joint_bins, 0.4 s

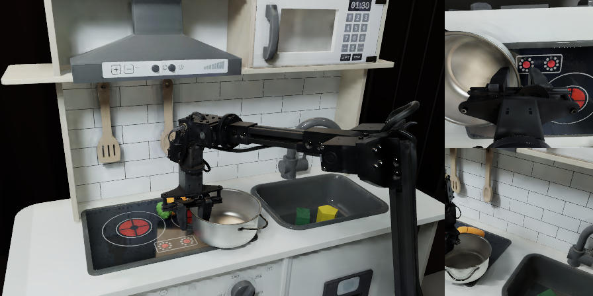R joints 23 14 -5 0 81 28, 319 138 41, 0 0 -100, 8 100 0, 28. Camera -194 333 385, 84 -40 -37, -42 -91 3

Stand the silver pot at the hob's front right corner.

128 115 108 128 157 129 130
